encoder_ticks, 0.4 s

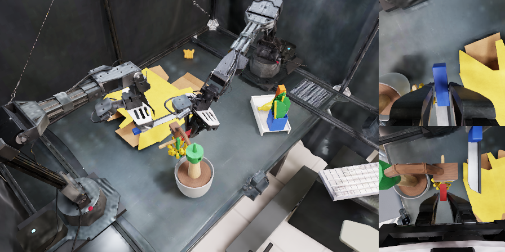R joints 15 26 -17 -17 56 36, -88 93 152, 14 45 -88, 96 -28 0, 17. L joints 1 -17 25 1 82 -160, 5 207 199, 1 2 -100, 94 -35 0, 18. Camera -510 512 918, 45 -44 -78, -71 -71 0
2213,2343,1856,1855,2690,2460,17,2064,1859,2332,2064,2982,224,18

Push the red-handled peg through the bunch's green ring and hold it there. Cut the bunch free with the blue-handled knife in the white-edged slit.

2210,2249,2005,1857,2635,2455,0,2127,1815,2384,2071,2975,321,0
